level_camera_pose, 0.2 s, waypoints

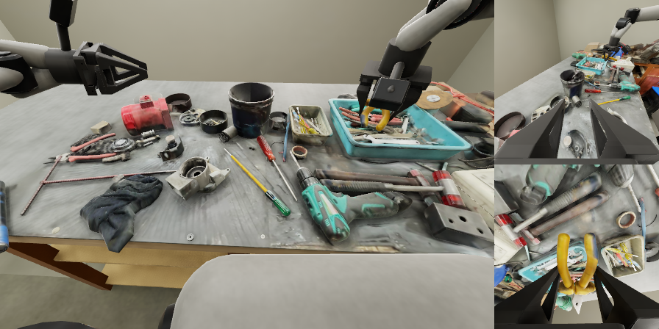R 277 212 362, 11 99 7, -84 6 54, 51. L -216 140 406, 91 17 37, 38 0 -93, 39. Base. Camera 365, 0 71 70, 100 0 0
R569553341511599507416506554051 L446535352591517537538500407039 B500500500

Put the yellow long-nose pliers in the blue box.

R572552343510599506425504566009 L446535352591517537537500407040
